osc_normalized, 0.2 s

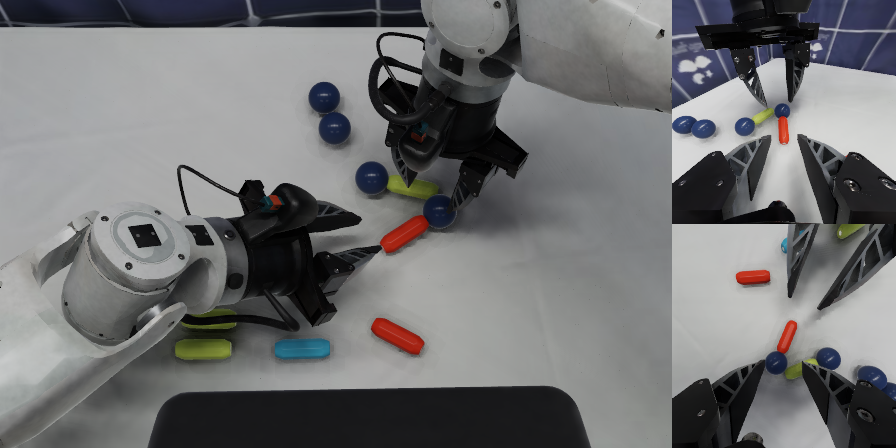R 462 -76 59, -17 11 -98, 56 83 0, 45. L 403 1 59, 40 -74 -54, -88 -48 0, 32. Camera 4 3 854, 46 2 -89, 1 -100 -2

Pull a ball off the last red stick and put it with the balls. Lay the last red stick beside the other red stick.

[-0.006, -0.006, -0.008, 0.000, 0.002, 0.027, -0.12, 0.019, -0.023, -0.006, -0.011, -0.016, 0.025, 0.17]
